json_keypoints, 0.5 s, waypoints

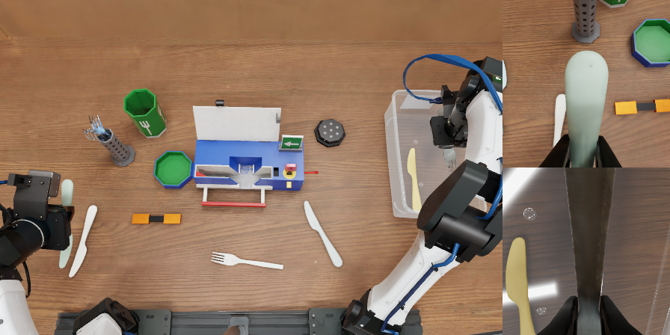R 395 -492 98, 1 -26 -97, -2 -97 26, 16. L 212 323 212, 57 -6 -82, -9 -100 0, 17. Camera 53 -32 861, 35 1 -94, -1 -100 -1
{"right": {"points": [393.8, -460.3, 213.4, 395.3, -474.2, 92.9, 394.7, -508.8, 102.2]}, "left": {"points": [143.2, 329.6, 310.5, 209.9, 304.5, 212.1, 213.3, 341.4, 212.0]}}

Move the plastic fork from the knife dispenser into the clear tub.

{"right": {"points": [387.3, -462.0, 161.5, 387.1, -477.9, 41.5, 385.6, -508.6, 49.8]}, "left": {"points": [143.2, 329.3, 310.5, 210.2, 307.8, 212.2, 213.0, 337.7, 212.1]}}
